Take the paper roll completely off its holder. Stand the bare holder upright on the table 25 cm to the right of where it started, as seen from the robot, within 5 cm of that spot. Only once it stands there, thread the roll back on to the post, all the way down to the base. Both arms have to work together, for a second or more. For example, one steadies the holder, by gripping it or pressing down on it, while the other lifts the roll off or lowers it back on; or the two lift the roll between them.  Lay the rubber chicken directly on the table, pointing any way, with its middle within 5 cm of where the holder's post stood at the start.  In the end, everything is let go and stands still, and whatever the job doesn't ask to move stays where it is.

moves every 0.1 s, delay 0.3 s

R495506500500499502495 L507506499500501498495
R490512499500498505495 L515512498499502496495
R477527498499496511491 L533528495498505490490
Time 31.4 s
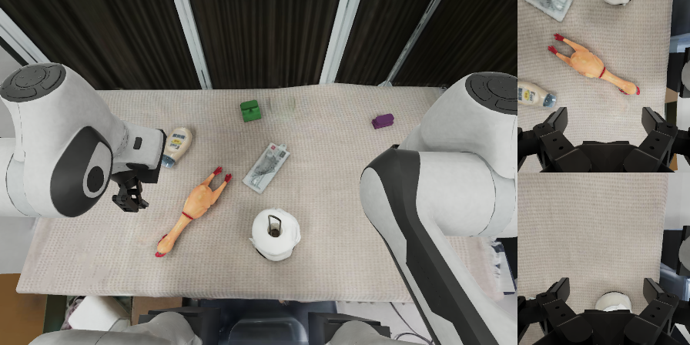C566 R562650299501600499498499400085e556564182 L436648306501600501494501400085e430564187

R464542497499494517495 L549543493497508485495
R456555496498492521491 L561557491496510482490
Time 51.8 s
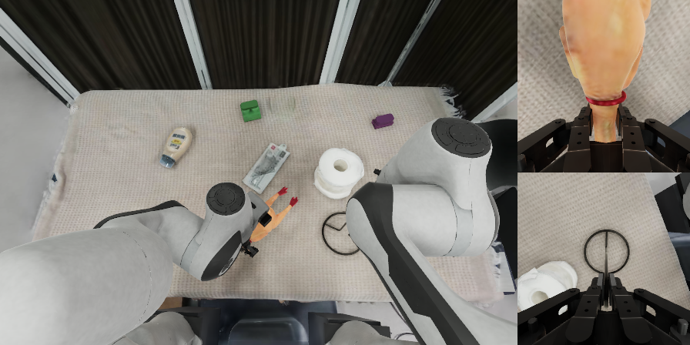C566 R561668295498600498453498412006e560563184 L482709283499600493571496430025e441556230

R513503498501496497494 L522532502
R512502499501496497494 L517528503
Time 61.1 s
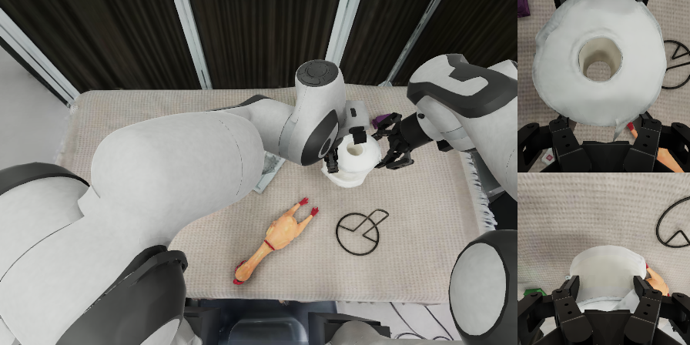C566 R570675338451587500504503400063e563560242 L543675336526597500505499400063e456566255

R504426452497500500500 L522428460
R508442441497500500500 L527443449
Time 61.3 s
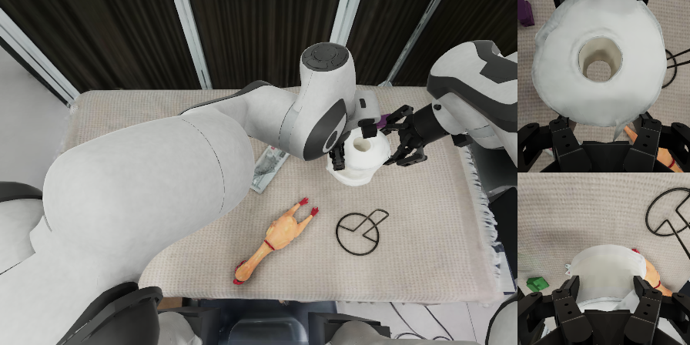C566 R570663334450587500505503400063e565557232 L543663332526597500505499400063e453562248

R510455432497500499500 L529456440
R511473426497501499500 L530474434
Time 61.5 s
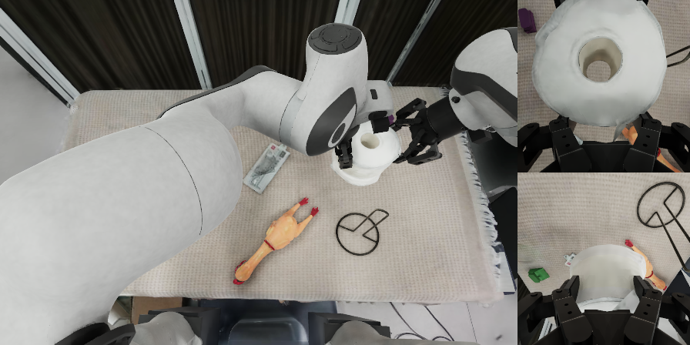C566 R571652330450586500505503400063e567556222 L544652327525597500505499400063e450560242

R509487423497501500500 L528487431
R505499428497501500500 L524499436
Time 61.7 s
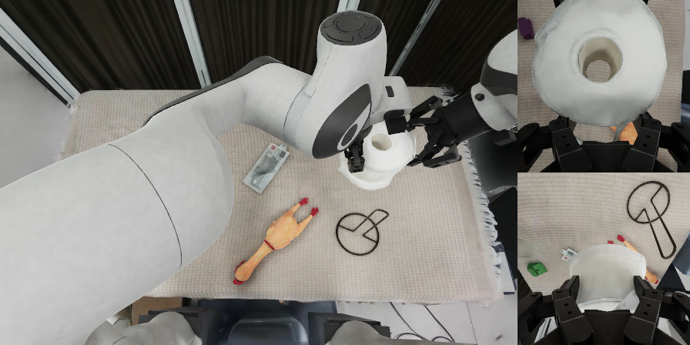C566 R574643323449586500505503400063e568557213 L547643320526597500505498400063e448558237

R502506434 L521506443
R498512451 L518512460
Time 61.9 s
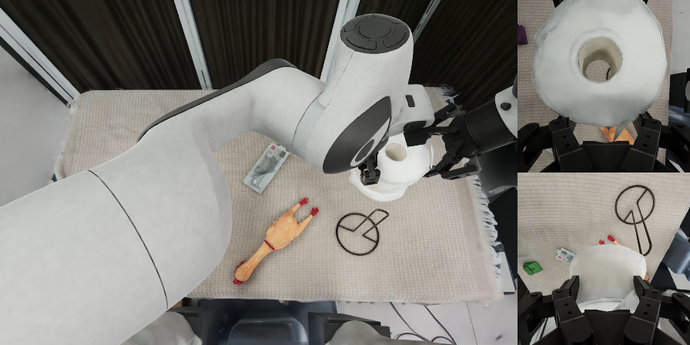C566 R577639314450587500505503400063e569558204 L550639311525597499505498400063e446557233

R496516465 L516516474503500498500
R494515478 L514514486503500497500
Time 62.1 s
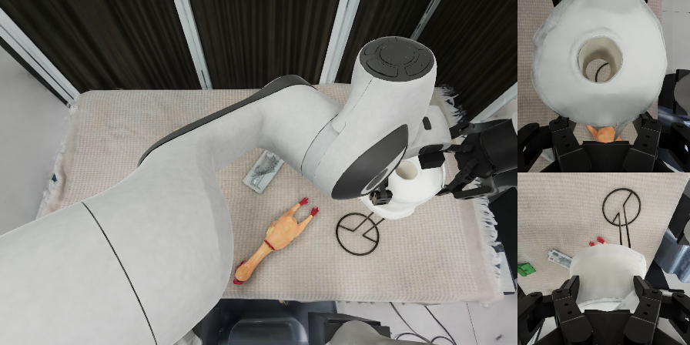C566 R580639305450587499505502400063e568559196 L553640302524597499504498400063e445557230

R493513487 L513510494503500497500
R494508491 L514503497502500497500
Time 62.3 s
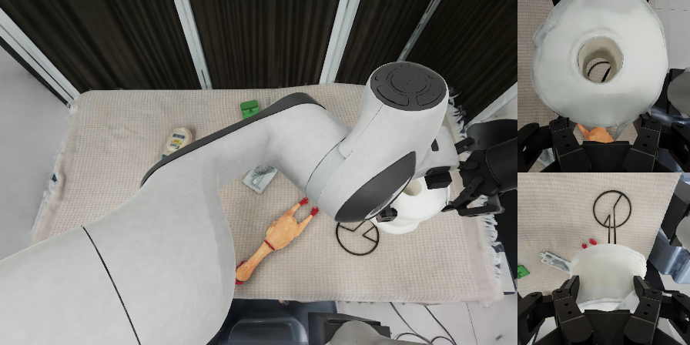C566 R581641298450587499504501400063e568561191 L554642296523597499504498400063e444557227

R495503492 L515498498502500496500
R496500492 L516495498502500496500
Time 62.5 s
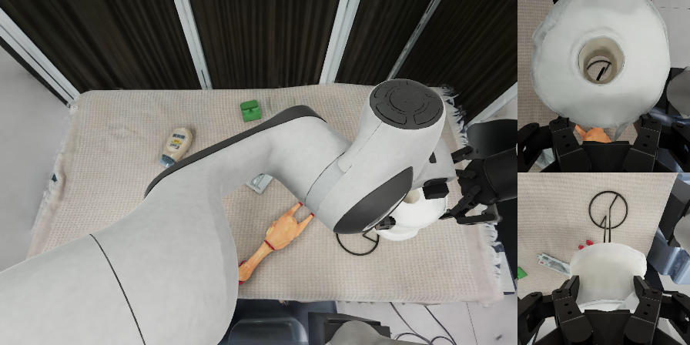C566 R580644296450586499503501400063e567562189 L553645294523597499504498400063e444557227

R497499493 L516494498502500496500
R496499492 L516494498502500496500
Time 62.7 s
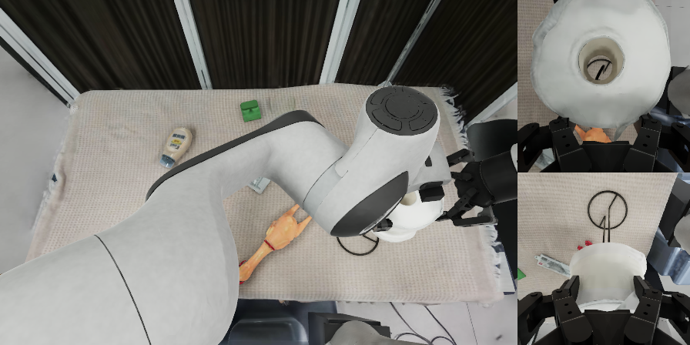C566 R580645296450586499503501400063e567562189 L553647294522597499504498400063e444557227

R496499492 L516494498502500496500
R496499492 L516494498502500496500
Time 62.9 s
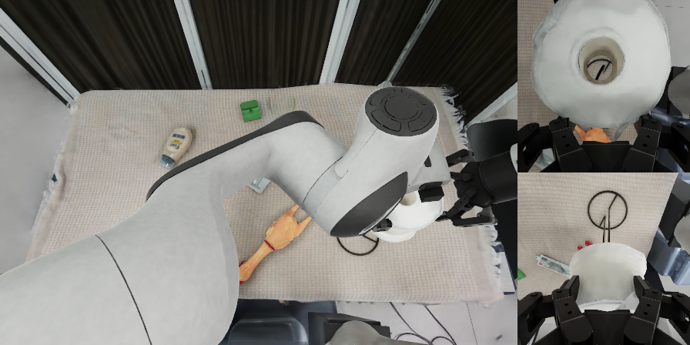C566 R580645296450586499503501400063e567562189 L553647294523597499504498400063e444557227

R496499492 L516494498502500496500
R495501492 L514496498502500497500
R493503492 L513497498502500497500
R492509492 L511503498502500497500
R490514493 L510508498502500496500
R491519493 L511514499502500496500
